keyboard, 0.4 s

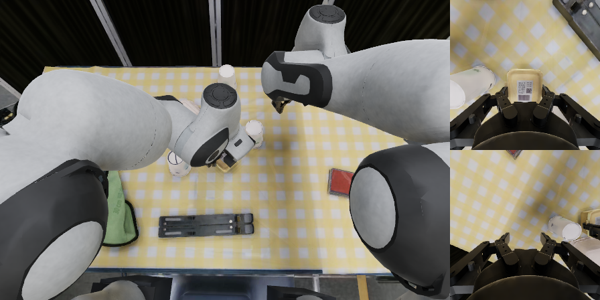R 195 729 452, 0 100 -1, -87 -1 -49, 72. L -11 801 315, 0 100 0, -72 0 -69, 70. Camera 841, -1 92 38, 100 1 0

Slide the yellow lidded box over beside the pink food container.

R> x1 L> f3 w1 x40
